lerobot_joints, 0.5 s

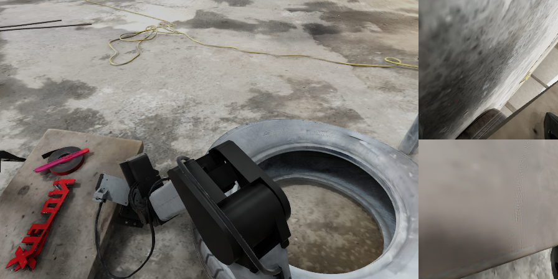R joints 49 122 71 16 4 -50, 373 185 59, 58 58 -58, 75 -10 65, 96. L joints 54 134 100 -58 58 -29, 369 497 61, 68 -52 -52, 68 16 72, 96. Camera -126 -109 630, 79 15 -59, 18 -98 0
{"right_j1.pos": 49.2, "right_j2.pos": 122.1, "right_j3.pos": 70.9, "right_j4.pos": 16.0, "right_j5.pos": 3.5, "right_j6.pos": -50.3, "right_grip.pos": 98, "left_j1.pos": 54.1, "left_j2.pos": 134.2, "left_j3.pos": 99.7, "left_j4.pos": -58.0, "left_j5.pos": 58.2, "left_j6.pos": -29.5, "left_grip.pos": 98}

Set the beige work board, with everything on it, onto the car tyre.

{"right_j1.pos": 50.9, "right_j2.pos": 119.8, "right_j3.pos": 69.2, "right_j4.pos": 22.0, "right_j5.pos": 4.0, "right_j6.pos": -50.1, "right_grip.pos": 98, "left_j1.pos": 52.7, "left_j2.pos": 138.3, "left_j3.pos": 102.1, "left_j4.pos": -65.1, "left_j5.pos": 68.7, "left_j6.pos": -29.4, "left_grip.pos": 97}
